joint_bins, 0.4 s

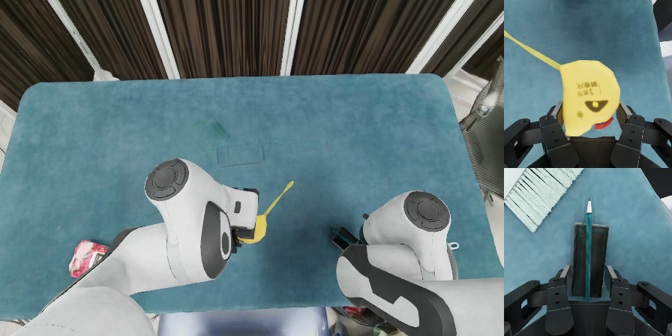R joints 12 5 -8 -158 1 161 85, 384 -229 65, -2 0 -100, -79 61 1, 39. L joints -1 -1 -19 -150 -33 149 60, 406 71 140, -2 -29 -96, -99 10 -1, 60. Camera 267 44 878, 36 0 -93, 2 -100 0

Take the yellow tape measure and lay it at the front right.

161 101 119 140 193 95 40 255 128 128 128 128 128 128 128 59
